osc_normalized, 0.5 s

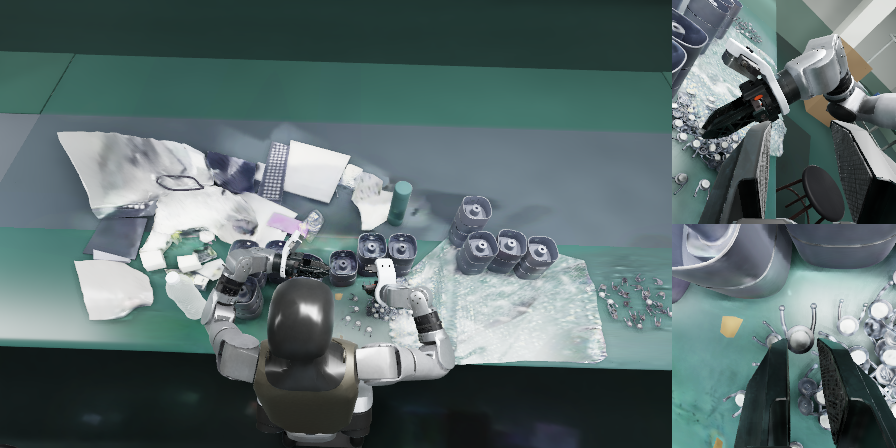R 262 -148 68, 46 34 -82, 19 -94 -28, 15. L 246 -23 217, -10 -99 -6, -77 4 64, 32. Camera -197 -50 1141, 53 0 -85, 3 -100 2

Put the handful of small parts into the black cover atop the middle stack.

[-0.031, 0.066, 0.224, 0.436, -0.075, 0.354, 1.00, 0.000, 0.000, 0.000, 0.000, 0.000, 0.000, 0.25]
